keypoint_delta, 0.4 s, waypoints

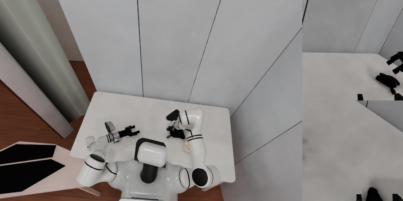R 155 1230 575, -22 90 39, 79 -7 60, 63. L -112 1232 549, 84 30 45, 54 -39 -75, 64. Camera 1326, 0 84 55, 100 0 0

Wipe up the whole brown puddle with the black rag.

done
